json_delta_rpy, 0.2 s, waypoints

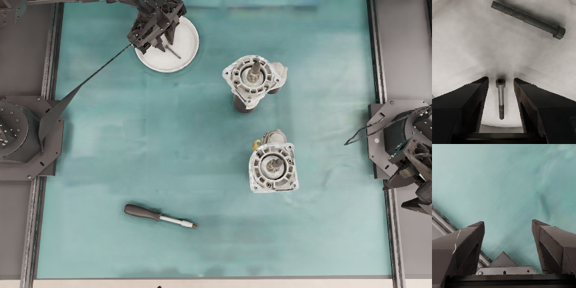R -139 -327 201, -29 30 -91, 71 70 1, 39. L 250 133 16, -10 -11 -99, 75 -66 0, 21. Camera -164 13 799, 19 -2 -98, 1 -100 2

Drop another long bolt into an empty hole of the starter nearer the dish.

{"right": {"rotation": {"roll": 0.1, "pitch": 0.0, "yaw": 0.1}, "grip": 0.58}, "left": {"grip": 0.23}}
